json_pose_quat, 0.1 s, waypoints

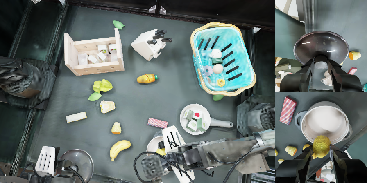R -170 -94 115, -13 31 -94, -88 -47 -3, 30. L -268 182 132, 3 -41 -91, 100 7 0, 26. Camera -128 -4 720, 24 4 -97, 17 -99 0
{"right": {"position": [-0.170, -0.094, 0.115], "rotation": [0.100, -0.846, 0.505, 0.137], "gripper": 0.030}, "left": {"position": [-0.268, 0.182, 0.132], "rotation": [0.155, 0.666, 0.715, -0.144], "gripper": 0.026}}

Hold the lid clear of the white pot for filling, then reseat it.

{"right": {"position": [-0.195, -0.087, 0.076], "rotation": [0.099, -0.853, 0.491, 0.147], "gripper": 0.000}, "left": {"position": [-0.268, 0.181, 0.129], "rotation": [0.154, 0.667, 0.715, -0.138], "gripper": 0.000}}
